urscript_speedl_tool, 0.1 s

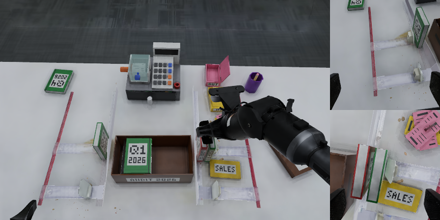R 146 543 270, -9 97 21, 98 6 18, 85. L -314 477 87, 4 62 78, 99 8 -11, 100. Camera 692, 0 84 54, 100 0 0

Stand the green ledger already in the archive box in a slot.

speedl(in_tool([-0.009, -0.124, -0.001, -0.02, -0.04, 0.11]), a=5) # right
rq_move(34) # right
speedl(in_tool([0.000, 0.000, 0.000, 0.00, 0.00, 0.00]), a=5) # left
rq_move(0) # left
